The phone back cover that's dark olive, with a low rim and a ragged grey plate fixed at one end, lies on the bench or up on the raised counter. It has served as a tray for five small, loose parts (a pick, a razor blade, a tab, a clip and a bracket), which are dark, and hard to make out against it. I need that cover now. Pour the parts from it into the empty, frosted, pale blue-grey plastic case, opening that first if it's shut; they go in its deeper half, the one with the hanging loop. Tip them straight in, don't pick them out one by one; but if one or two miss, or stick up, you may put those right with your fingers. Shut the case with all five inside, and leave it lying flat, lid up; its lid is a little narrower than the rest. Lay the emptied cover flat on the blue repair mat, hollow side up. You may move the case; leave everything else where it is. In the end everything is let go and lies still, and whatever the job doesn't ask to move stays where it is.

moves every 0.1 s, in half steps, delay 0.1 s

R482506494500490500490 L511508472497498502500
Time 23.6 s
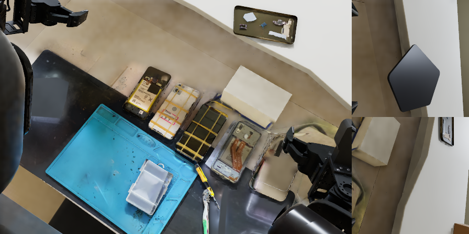C570 R576676308518559579597502477108e509639201 L441672391561555558569499428107e386642277

R462514488500482500490 L520516445492494505500
R454522484497478499492 L529520433490496506500e486496462
R453522485497478499488e523480450 L529518433492496505495e477494467
R454520484498478501490e527478453 L525520430493496507495
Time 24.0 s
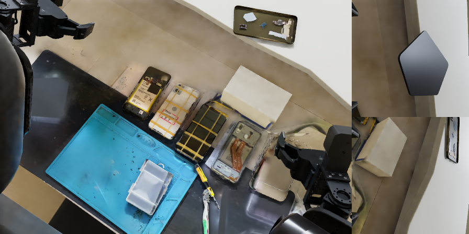C570 R568678306507558581600501491096e510637196 L444676381555560558573499431106e386641271

R455524481497478499493 L528520428492496505500
R453522482498478501487 L529520430490496506500e493494469
R453522482498478501489 L529520430490496506500e485494476
R456520483497478499492 L527518434493498507500
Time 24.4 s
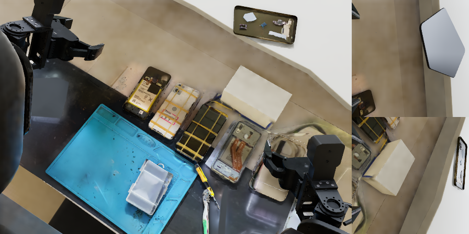C570 R559681303494559581600501507081e514634189 L450680367550566556576498435102e386640263

R454522484497478499488 L528518431492496505495
R454520484499478498489 L528518428490494506495
R453522482500478500493 L529518430490496506500e497494476
R453522482498478501488 L530518432492496505500e491494482
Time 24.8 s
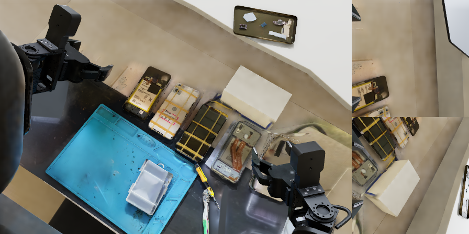C570 R550685300481559579597500523069e515632185 L455683353544572553579497438098e387639257

R454522484497478499490 L523520434493496507500
R455518485497478499493 L528520428489496505500
R454520484498478501488 L528518431489496505495
R454520484500478500489 L528518431492496505495
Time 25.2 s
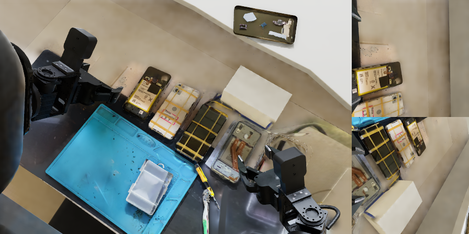C570 R541688297469559574592500538057e517630183 L460687340538577550581498441097e387638253

R455520481497478499493 L526518432492496505500
R456520483497478499488 L528520431490496506500
R454518484500478500489 L526522432490496506500
R454518484500478500493 L528520431490496506500
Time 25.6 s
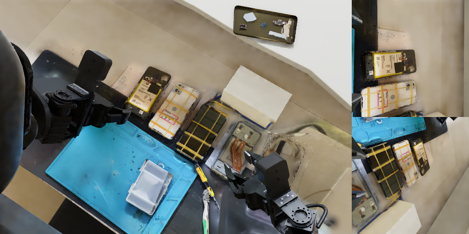C570 R533691294459560569586500551045e519629182 L464690329533581548583498445093e387637250

R457518484499478498488 L525520430490496506495
R455518485497478499489 L528520431492496505495
R455518485498478501493 L526522432492496505500
R457518487500478500488 L527522429490496506500
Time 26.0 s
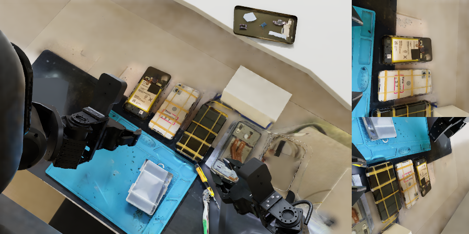C570 R522695290448560560576500565031e521629183 L470695314527586543586499449089e387637249

R457518484499478498489 L527520429490494506500e503504508
R455516485499478498492 L529518433492496505500
R457516487500478500488 L526520436493498507495
R457516487500478500489 L529518433490496506495e510506513
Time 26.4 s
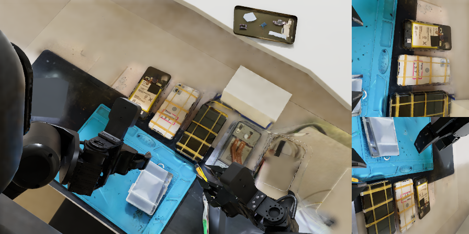C570 R513699287439561551564500577017e523629185 L474699300521590539588500453087e388637249

R461516487499480498493 L527516438492496505500e509508518
R476510491500486500500 L517512466
R481508493500488500490 L514510470497500502500
R481508493500490500490 L513508471496498505500
